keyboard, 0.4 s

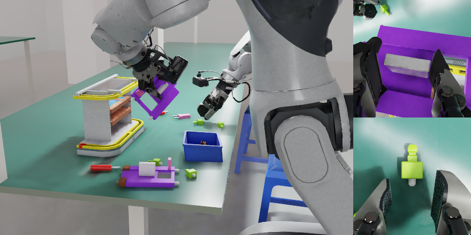R 104 420 1423, -58 79 -20, -33 0 95, 41. L -40 251 1124, 46 71 53, -48 70 -53, 45. Camera 452, 0 29 96, 100 0 0

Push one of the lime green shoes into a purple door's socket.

R> a2 f9 s1 z2 L> x45
